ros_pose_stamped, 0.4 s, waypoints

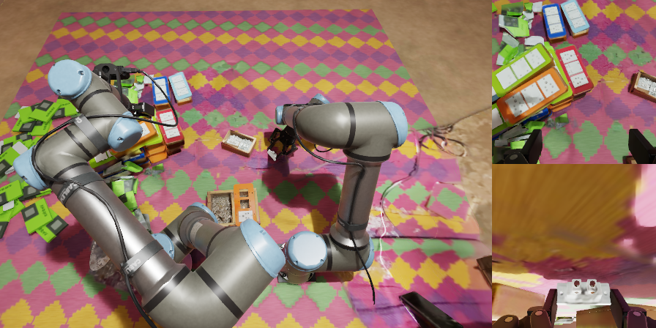R 478 -185 26, -44 63 -64, -82 -57 0, 56. L 373 286 421, 47 -3 -88, -1 -100 3, 87. Camera -173 -39 1059, 50 -2 -87, -2 -100 0
right_pose: {position: {x: 0.4776, y: -0.1846, z: 0.0257}, orientation: {x: -0.803, y: 0.421, z: 0.375, w: 0.194}}
right_gripper: {position: 0.0562}
left_pose: {position: {x: 0.3732, y: 0.2861, z: 0.4214}, orientation: {x: 0.970, y: -0.003, z: 0.243, w: 0.015}}
left_gripper: {position: 0.0873}

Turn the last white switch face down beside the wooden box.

right_pose: {position: {x: 0.4757, y: -0.1805, z: 0.0597}, orientation: {x: -0.865, y: 0.454, z: 0.189, w: 0.098}}
right_gripper: {position: 0.0163}
left_gripper: {position: 0.0874}
